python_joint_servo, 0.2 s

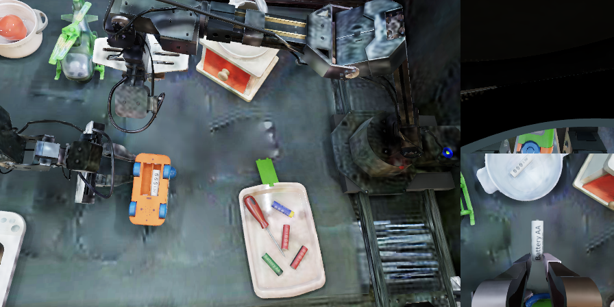R joints -10 37 -35 -8 92 -93, 114 29 128, 13 -10 -99, -12 -99 9, 13. L joints -7 25 58 -7 -59 11, -35 59 14, -4 -91 -41, 98 -11 16, 22. Camera -253 3 713, 33 -18 -92, -7 -98 17
right.servo_j([-0.172, 0.650, -0.615, -0.140, 1.602, -1.616])
right.gripper.move(0.013)
left.servo_j([-0.123, 0.440, 1.012, -0.116, -1.031, 0.200])
left.gripper.move(0.022)

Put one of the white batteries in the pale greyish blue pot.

right.servo_j([-0.253, 0.633, -0.629, -0.095, 1.567, -1.730])
right.gripper.move(0.000)
left.gripper.move(0.000)
